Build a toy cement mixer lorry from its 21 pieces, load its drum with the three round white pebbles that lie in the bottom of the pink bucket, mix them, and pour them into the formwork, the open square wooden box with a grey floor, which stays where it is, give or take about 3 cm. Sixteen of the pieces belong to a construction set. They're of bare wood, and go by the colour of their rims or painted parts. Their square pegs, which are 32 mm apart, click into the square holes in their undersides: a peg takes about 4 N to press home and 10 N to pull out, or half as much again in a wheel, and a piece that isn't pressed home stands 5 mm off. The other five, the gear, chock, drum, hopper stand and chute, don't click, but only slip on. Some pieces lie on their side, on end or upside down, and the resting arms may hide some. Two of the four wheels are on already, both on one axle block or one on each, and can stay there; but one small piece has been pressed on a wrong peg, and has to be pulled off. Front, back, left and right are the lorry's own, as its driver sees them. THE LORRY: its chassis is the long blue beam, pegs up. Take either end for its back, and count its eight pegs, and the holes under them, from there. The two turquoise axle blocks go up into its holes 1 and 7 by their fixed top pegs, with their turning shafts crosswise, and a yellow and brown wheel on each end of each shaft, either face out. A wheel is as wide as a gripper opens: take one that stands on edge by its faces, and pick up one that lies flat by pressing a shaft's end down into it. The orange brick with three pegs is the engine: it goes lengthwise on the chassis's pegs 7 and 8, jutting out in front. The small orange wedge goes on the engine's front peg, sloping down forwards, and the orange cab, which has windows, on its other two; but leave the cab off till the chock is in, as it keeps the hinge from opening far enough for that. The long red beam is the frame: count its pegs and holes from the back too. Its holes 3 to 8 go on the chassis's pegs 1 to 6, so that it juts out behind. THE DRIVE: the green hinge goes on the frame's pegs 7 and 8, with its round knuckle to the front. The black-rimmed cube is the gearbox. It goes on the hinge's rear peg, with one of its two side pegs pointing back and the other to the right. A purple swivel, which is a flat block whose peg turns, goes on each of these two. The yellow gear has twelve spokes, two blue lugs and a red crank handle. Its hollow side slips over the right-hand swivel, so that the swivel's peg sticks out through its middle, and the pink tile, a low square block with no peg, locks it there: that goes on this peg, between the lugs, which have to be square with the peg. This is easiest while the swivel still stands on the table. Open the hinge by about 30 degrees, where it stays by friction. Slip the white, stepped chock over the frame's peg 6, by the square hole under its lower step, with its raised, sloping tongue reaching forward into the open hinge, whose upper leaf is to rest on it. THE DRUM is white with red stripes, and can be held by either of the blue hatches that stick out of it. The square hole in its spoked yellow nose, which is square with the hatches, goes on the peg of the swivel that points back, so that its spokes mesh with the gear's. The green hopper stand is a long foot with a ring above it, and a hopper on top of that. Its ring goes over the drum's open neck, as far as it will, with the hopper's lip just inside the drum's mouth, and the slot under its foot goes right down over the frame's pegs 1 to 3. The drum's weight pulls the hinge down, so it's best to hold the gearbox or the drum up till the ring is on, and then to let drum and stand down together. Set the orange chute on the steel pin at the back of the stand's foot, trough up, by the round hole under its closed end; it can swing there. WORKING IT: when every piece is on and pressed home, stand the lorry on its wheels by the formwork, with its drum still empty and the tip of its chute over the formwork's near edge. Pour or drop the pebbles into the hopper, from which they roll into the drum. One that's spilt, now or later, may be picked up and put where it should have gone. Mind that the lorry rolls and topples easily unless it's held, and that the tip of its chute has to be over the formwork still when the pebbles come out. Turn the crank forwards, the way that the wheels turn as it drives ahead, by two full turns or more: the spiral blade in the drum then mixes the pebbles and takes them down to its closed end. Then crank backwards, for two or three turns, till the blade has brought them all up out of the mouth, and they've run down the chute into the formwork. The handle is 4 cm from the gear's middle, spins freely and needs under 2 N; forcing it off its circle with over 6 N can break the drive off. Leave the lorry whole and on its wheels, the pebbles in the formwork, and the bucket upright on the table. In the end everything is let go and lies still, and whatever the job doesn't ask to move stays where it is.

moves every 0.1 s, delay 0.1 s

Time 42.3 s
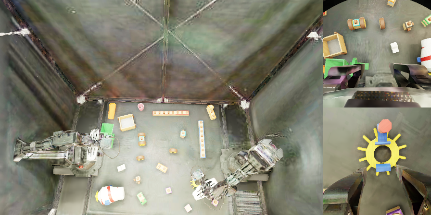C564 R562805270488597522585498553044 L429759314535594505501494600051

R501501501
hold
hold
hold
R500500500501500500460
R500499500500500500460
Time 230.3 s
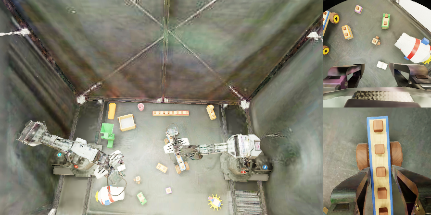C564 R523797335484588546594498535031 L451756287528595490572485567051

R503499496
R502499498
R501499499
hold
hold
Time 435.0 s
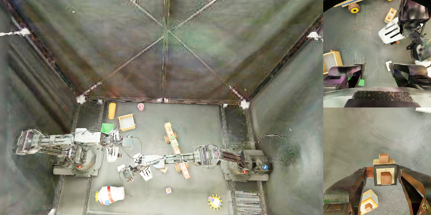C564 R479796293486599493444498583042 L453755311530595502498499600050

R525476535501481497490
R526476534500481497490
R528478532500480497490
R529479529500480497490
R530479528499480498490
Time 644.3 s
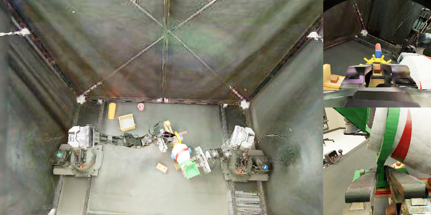C564 R540780294407500464464500593009 L527772336593525526467528590012

R498502502
R498501502
R499500502
hold
hold
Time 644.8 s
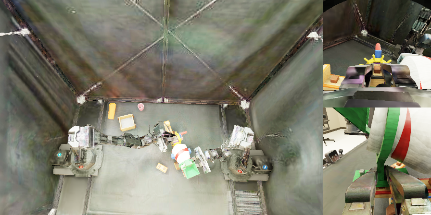C564 R539781294407500464464500593009 L527772336593525526467528590012

R500501502499502500493
R500502502
R500502501
hold
hold
hold
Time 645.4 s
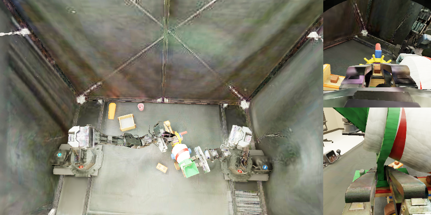C564 R539781295406499466466501594009 L527772336593525526467528590012

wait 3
R501500498
R501501497
R502501497
R502501497
R502501497
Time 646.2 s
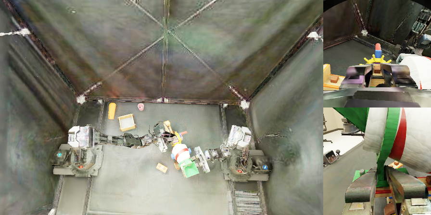C564 R539781295406499466466500594009 L527772336593525526467528590012

R502501498
R502501497
R501501498
R501500498
R501500498
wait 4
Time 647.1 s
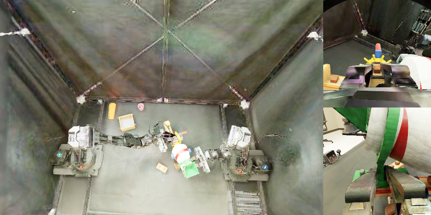C564 R539781295406499466466500594009 L527772336593525526467528590012

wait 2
R500500500
R499500500
R500501500
R500502500
R500502500
R499503500
R500503500
R500503500
R499502500
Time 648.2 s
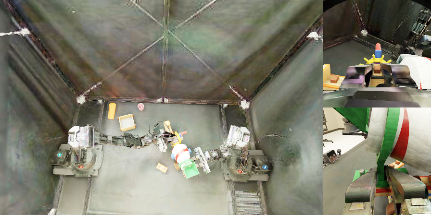C564 R539782294406499466466500594009 L527772336593525526467528590012

R499502500
hold
hold
hold
hold
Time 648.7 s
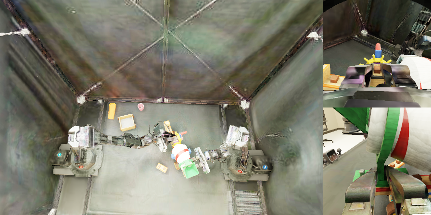C564 R539782294406500466466501594009 L527772336593525526467528590012

hold
R500501502
R500503502
R500504502
R499504502
R499503503
R499503502
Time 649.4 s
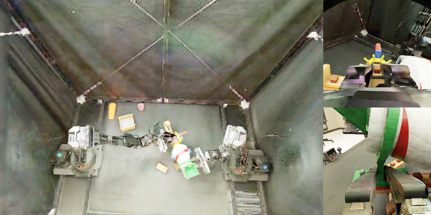C564 R540784294406500465465501594009 L527772336593525526467528590012

R499502502
R499502502
R499502503
R499502502
R499501502
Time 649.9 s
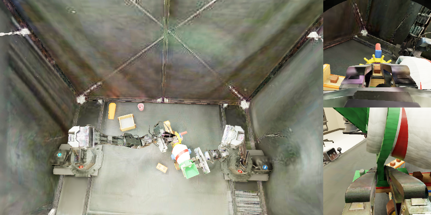C564 R540784294406499465465501594009 L527772336593525526467528590012

R499502502
R499501502
R499501503
hold
hold
hold
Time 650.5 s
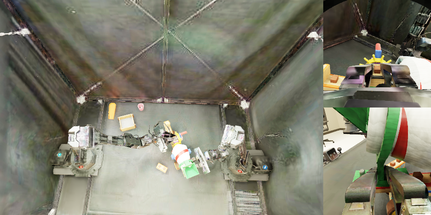C564 R539784294406499465465500594009 L527772336593525526467528590012

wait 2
R500501501500501500514 L501500500500500500516
R499500500500501500510 L501500500500500500516
R500500500500501500507 L500501500500499500512
R500498498 L499502504
R508499500 L489499502
R516499502 L479495499
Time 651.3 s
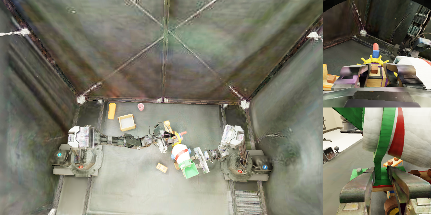C564 R539785295406500466466500594017 L527772334593525526467528590025

R521499506 L472495503499499502500
R523499506 L471495508499498502500
R522500504499499499500 L474498519498496504505
R521499502 L477497531497493505505
R514499498 L485492528498494502500
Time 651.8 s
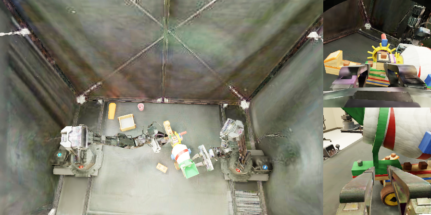C564 R546785299406499467467499594017 L516776337590534527463528589029

R508499496 L494489516499497499500
R505500494 L500486506501499497500
R505500494 L501485503501500496500
R504499495 L502484503501500496500
R504499495 L502484504501499496500
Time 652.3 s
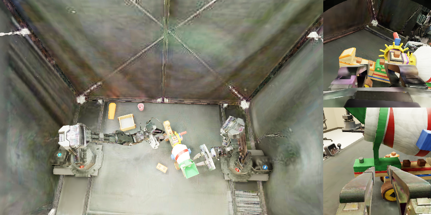C564 R548785299406500466466499594017 L513776341588537529459528587030

R503499497 L502487504501499497500
R502499498 L501491503
L501494502
L501496502
L501498502
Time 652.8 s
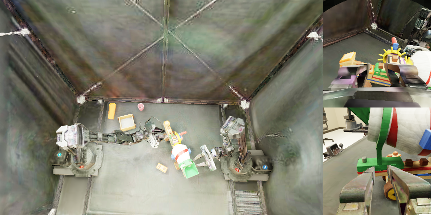C564 R549785298406500465465500594017 L513774342589535530459529587030

L501498501
hold
hold
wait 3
R500500494498497496500 L493505511498498503500
R501500488496494492500 L484510524497495506500
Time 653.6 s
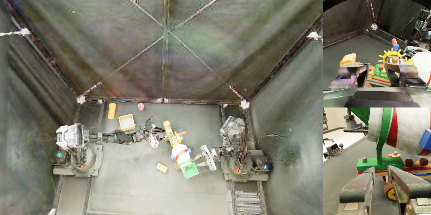C564 R549785298406500465465501594017 L513773342589535530459529587030

R501498483496492490500 L478513533495492508500
R502498483497493489500 L474516534494491509508
R503500485497494488500 L472517531494492509508
R503500487497495487500 L471518529494492509500
R503500490498498487500 L468518528494492510500
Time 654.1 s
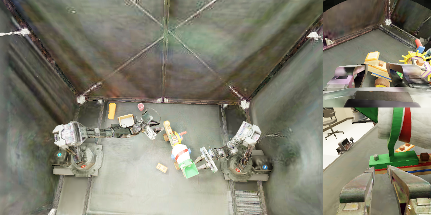C564 R551785292411515457459517590017 L503778358580547538446529579037

R504499492498501488500 L467517526493491510500
R503499494498502488500 L466519525493491510500
R502499498498504489500 L464519523493491509507
R502497501499506490500 L463517522493491509507
R502497502499507490500 L462517522493490509500
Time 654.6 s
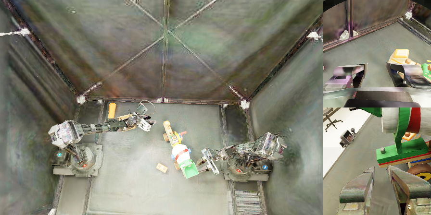C564 R553785290414531459468529590017 L490782370568559543433527569043

R502497498501505492500 L461517520493490509500
R503496493503503494500 L460518518492490509500
R503496491505502494500 L460516517493490509500
R502494489505501496500 L459516515493489509507
R502492487506500497500 L458516513493489510507
